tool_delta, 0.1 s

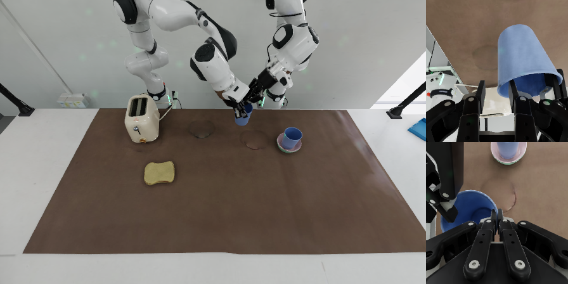R 146 577 567, 50 86 9, -2 11 -99, 6. L 154 560 646, -57 82 -4, -2 -6 -100, 33. Camera 790, 1 81 59, 100 -1 0

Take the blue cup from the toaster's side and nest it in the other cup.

R500500500500500500495 L501504518499501500501
